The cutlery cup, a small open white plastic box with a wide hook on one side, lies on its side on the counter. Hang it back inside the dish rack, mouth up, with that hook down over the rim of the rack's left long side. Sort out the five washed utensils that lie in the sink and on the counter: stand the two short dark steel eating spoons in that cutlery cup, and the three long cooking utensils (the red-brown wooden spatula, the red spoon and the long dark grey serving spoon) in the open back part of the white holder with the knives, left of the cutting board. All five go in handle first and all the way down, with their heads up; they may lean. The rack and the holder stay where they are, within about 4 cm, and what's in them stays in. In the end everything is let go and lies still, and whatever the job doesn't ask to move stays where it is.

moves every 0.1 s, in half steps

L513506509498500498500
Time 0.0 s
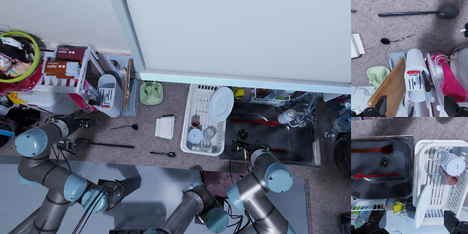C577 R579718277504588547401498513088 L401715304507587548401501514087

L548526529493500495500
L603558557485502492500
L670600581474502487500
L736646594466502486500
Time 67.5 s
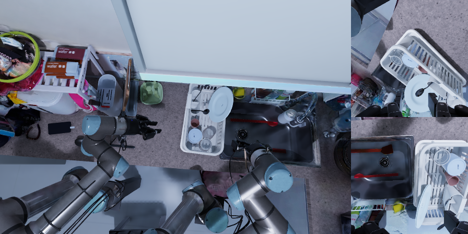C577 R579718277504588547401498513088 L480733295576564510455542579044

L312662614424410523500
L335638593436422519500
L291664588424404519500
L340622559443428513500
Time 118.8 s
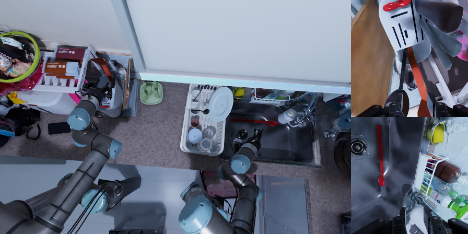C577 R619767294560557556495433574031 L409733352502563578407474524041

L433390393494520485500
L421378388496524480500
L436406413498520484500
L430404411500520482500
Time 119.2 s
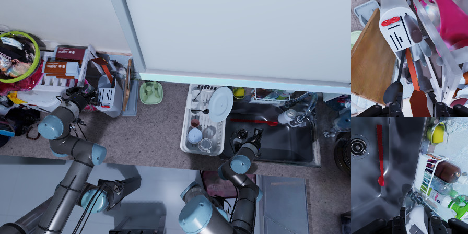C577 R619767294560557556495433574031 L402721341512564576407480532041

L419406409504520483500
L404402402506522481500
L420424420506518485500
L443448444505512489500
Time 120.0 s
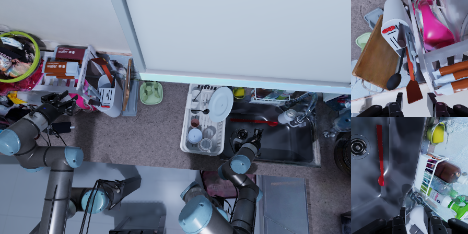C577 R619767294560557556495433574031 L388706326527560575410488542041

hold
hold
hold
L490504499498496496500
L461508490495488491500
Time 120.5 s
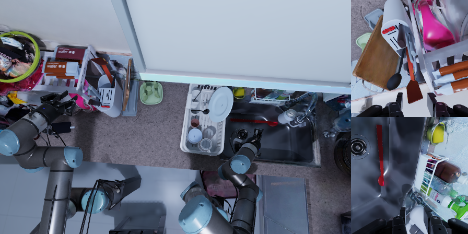C577 R619767294560557556495433574031 L387706326527560575410487542041

L419516475488476481500
L372524454482462470500
L331530431479448458500
L300532406476436448500
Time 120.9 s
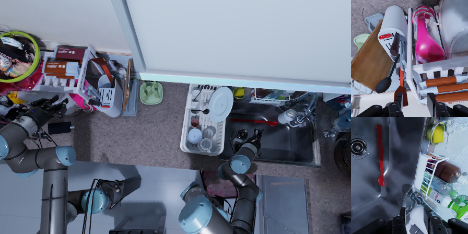C577 R619767294560557556495433574031 L374709321523562575404500529041

L285530382477428440500
L285526363481424436500
L298520352485424435500
L322512353491430439500
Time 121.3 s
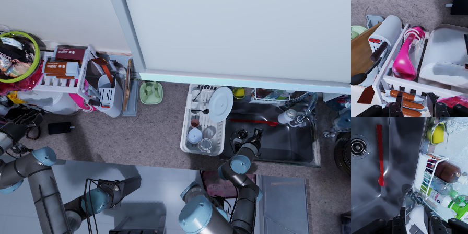C577 R619767294560557556495433574031 L351712308517564575403523502041

L356508367494440446500
L396504397497454458500
L434502431499470472500
L461500460500482484500
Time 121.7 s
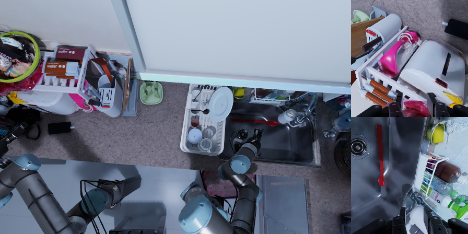C577 R619767294560557556495433574031 L334713293512563577412543479041

L480500480501490492500
L491500491500494496500
L496502496
hold
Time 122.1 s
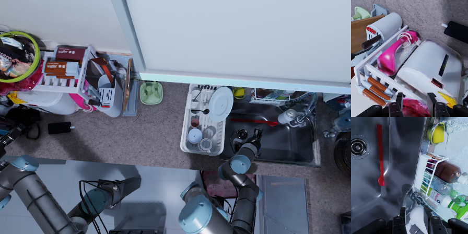C577 R619767294560557556495433574031 L332713291511562578415546475041

hold
hold
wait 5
R505506506500500502500
R521524522495500507500
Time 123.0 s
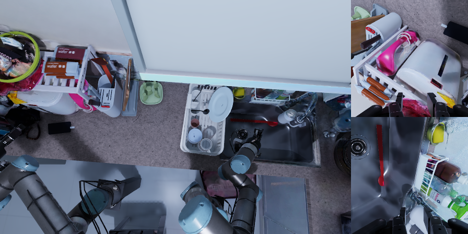C577 R620768294560557556495433574031 L332713291511562577415546475041

R539552546487498514500
R563590575478498521500
R582634601469496528500
R594680620460494535500
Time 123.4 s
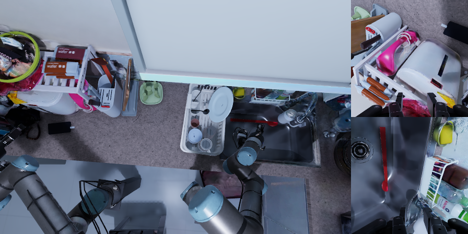C577 R625775300556564553498437578031 L332713291511562577415546475041

R600724632452492540500
R576686602461494533500
R570716601460492535500
R559744596458492537500
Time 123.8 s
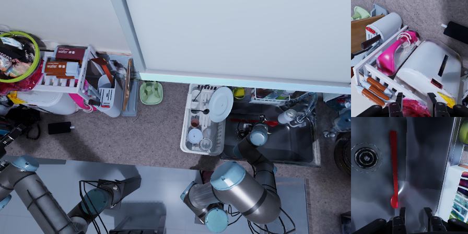C577 R637801316542581540505454589031 L332713291511562577415546475041

R545698573465494528500
R536728570461494533500
R527746561459494533500
R517698546469494526500
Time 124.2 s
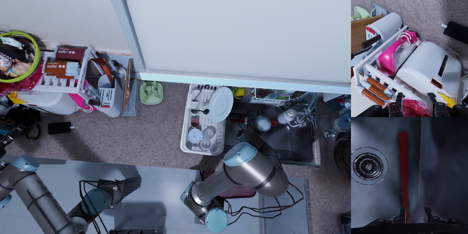C577 R642825324531591529508468594031 L332713291511562577415546475041

R510710539469494526500
R501704528469494526500
R496692521472494523500
R494658515476496519500
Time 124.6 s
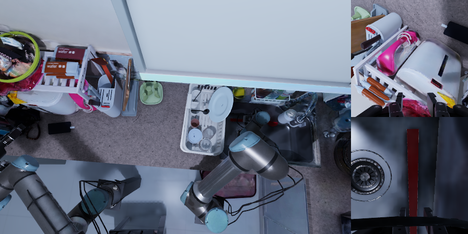C577 R643853329519597515508483598031 L332713291511562577415546475041

R493610509483496512500
R494566505491498507500
R496536502494498505500
R498518500
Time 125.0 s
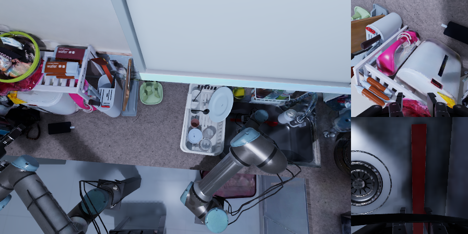C577 R642863330515598510507488599031 L332713291511562577415546475041

R500508500
R500504500
hold
hold
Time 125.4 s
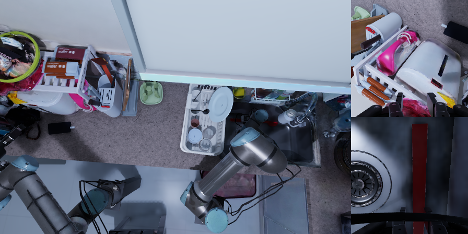C577 R642864330514598510507489599031 L332713291511562577415546475041

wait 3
R500500502
R500502502
R498504504
R498506504
R499506506
R499506506
R499504506
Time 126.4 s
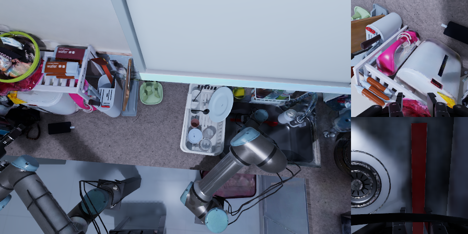C577 R642864330514599510507489599031 L332713291511562577415546475041

R499506506
R499506506
R499506506
R499506506
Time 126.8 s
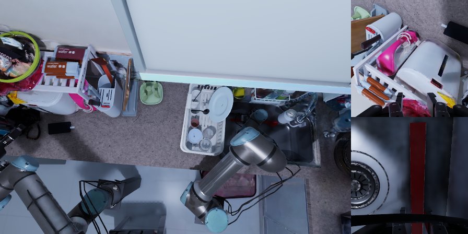C577 R642865331514599510507489599031 L332713291511562577415546475041

R498504504
R498506504
R499506506
R499506506
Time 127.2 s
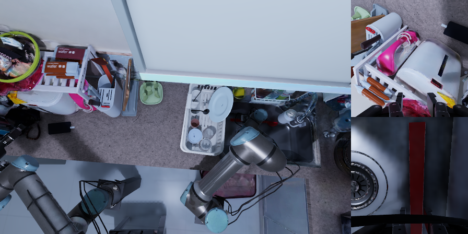C577 R642866331514599510507489599031 L332713291511562577415546475041

R499506506
R499506506
R499504506
R498506504
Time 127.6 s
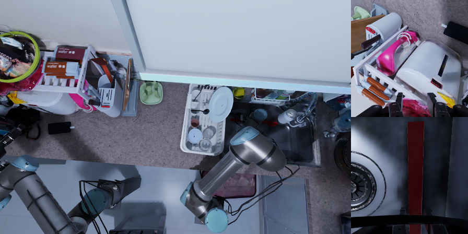C577 R642866332514599510507489599031 L332713291511562577415546475041

R498506502
R498506502
R500504502
R500504502
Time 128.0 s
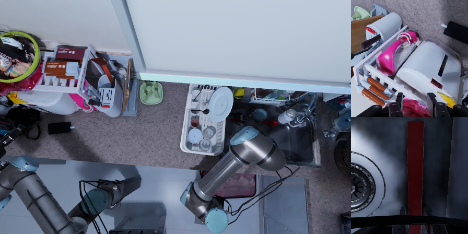C577 R642867332514599510507489599031 L332713291511562577415546475041

hold
hold
R500502500
R498502500
R500502500
R500504500
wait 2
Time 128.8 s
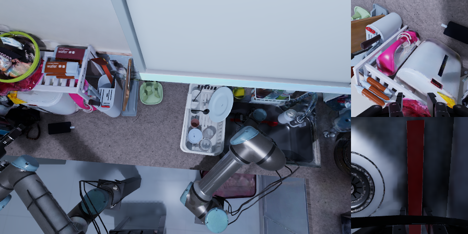C577 R642868332514598510507489599031 L332713291511562577415546475041

R500502500
R500500500
hold
R500498500
R500496498
R500496498
R498498498
hold
R498498498500498500469
R498498498500498500469
R500498498500498500469
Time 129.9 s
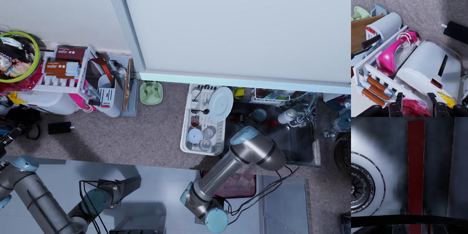C577 R641868332514598510507489599026 L332713291511562577415546475041

hold
R500500500500500500479
R500500502500500500480
R502500502500500500480
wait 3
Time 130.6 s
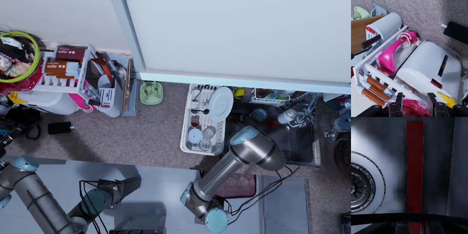C577 R641868332514598510506489599021 L332713291511562577415546475041

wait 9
R497492492500502500490
R496484486
R495482474500506500490
R496478468500508500490
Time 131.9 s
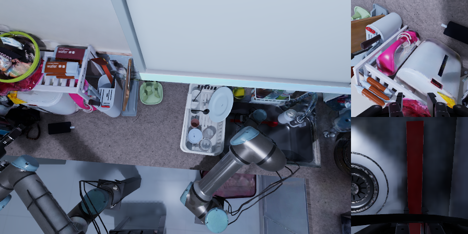C577 R641867331514599510507489599021 L332713291511562577415546475041

R498480462500510498490
R497482456498510498490
R497484454498510498490
R497486458498510500490
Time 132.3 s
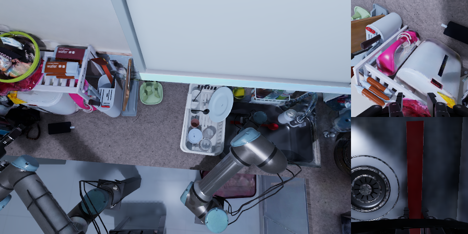C577 R640865326515599508511490599021 L332713291511562577415546475041

R497488458498510500490
R497490456498510500490
R497492454498510500490
R497494452498510500490
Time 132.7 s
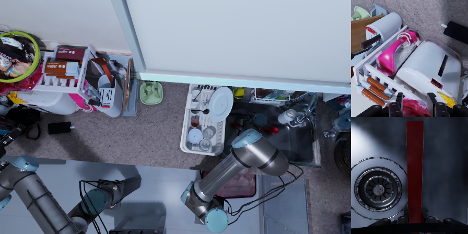C577 R640864320514599507515491598021 L332713291511562577415546475041

R497494452498510500490
R497494452498512500490
R497494458498510498490
R497496458498510498490
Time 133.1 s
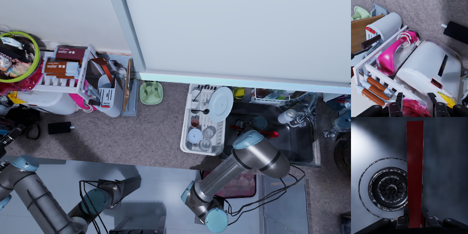C577 R639864315514599505519492598021 L332713291511562577415546475041

R497496456498510498490
R497498454498510500490
R497498452498510500490
R495498452498510500490
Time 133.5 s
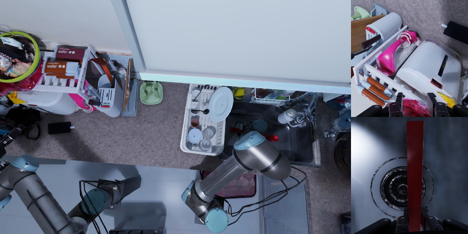C577 R639864309514599503523493597021 L332713291511562577415546475041

R495498452498510500490
R495498458500510498490
R497500458500510498490
R497502456500510498490
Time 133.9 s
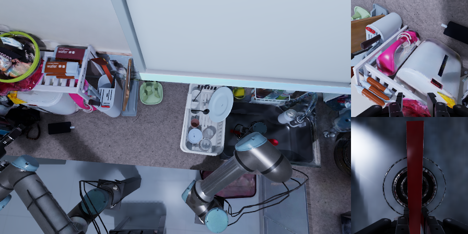C577 R638865304515599502527494596021 L332713291511562577415546475041

R497504456498510500490
R497506454498510500490
R497506454498510500490
R498504464498508500490
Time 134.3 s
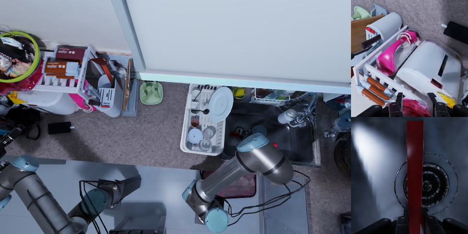C577 R637866298514599500531495595021 L332713291511562577415546475041

R498510466498508500490
R498514466498508500490
R499512474500506498490
R498510480
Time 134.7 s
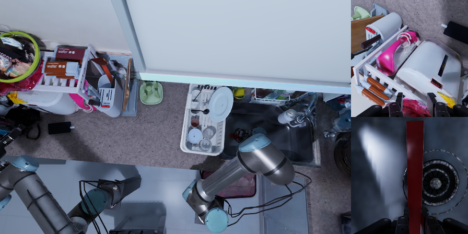C577 R637867294514599499534496594021 L332713291511562577415546475041

R499506488500502500516
R499502494500502500516
R500502498500502500516
R500500500500502500516
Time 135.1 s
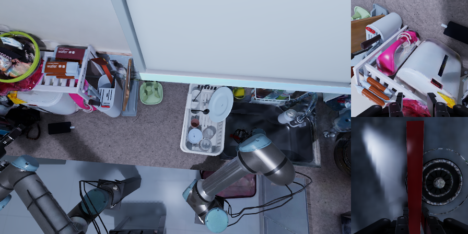C577 R637868293515599499535496594029 L332713291511562577415546475041

R500500500500500500514
hold
hold
hold
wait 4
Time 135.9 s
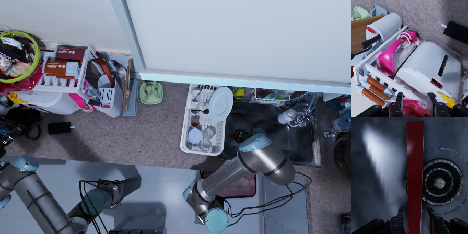C577 R637868293515599499535496594036 L332713291511562577415546475041

R510492497500500500511
R517484494500500500511
R529486491503500506511
R537488488504500514511
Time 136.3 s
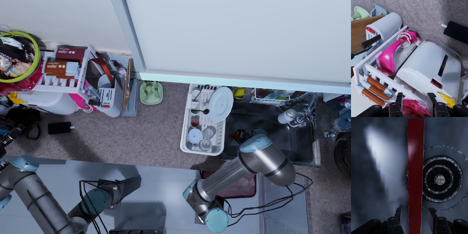C577 R638867292514599499534496594045 L332713291511562577415546475041

R541492487506500519500
R545494487507500525500
R541496487507500523500
R541496487507500525500
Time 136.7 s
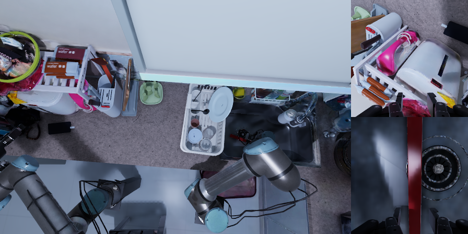C577 R643866291505600502535497594047 L332713291511562577415546475041

R541498487509500525500
R543498487509500527500
R545498487509500527500
R541498487507500525500
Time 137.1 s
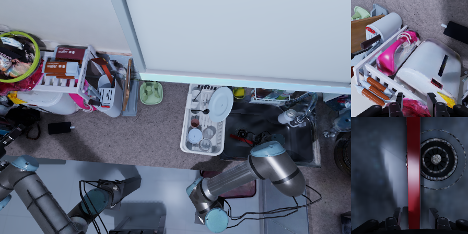C577 R647866289495600505535497594047 L332713291511562577415546475041

R539500488507500525500
R537500488507500525500
R535500488507500523500
R535500488507500523500
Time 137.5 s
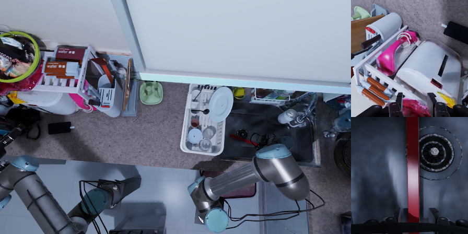C577 R653866288483598508535498594047 L332713291511562577415546475041

R531500488506500521500
R529500489506500519500
R525500491504500516500
R521500492504500514500
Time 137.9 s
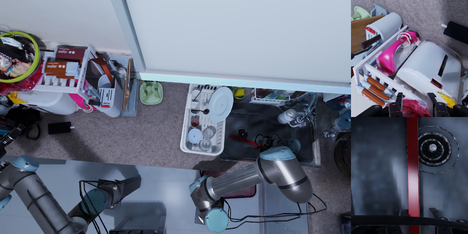C577 R656866286476596510535499594047 L332713291511562577415546475041

R519500494504500514500
R519502494503500512500
R517502494503500512500
R517502494503500510500
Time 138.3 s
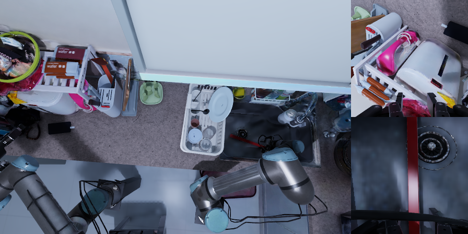C577 R658866285471595512535499594047 L332713291511562577415546475041

R515500494503500510500
R514500496503500510500
R512500497503500508500
R510500497503500508500
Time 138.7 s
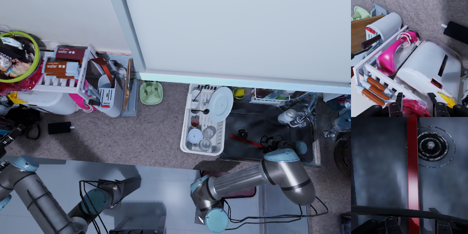C577 R660866285468594513535499594047 L332713291511562577415546475041

R510500497501500506500
R510500497501500506500
R508502497
R508502497501500506500
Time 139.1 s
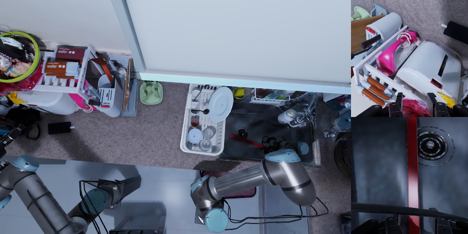C577 R661866284465593513535500594047 L332713291511562577415546475041

R508502497501500506500
R508500497503500506500
R508500497503500506500
R508500497
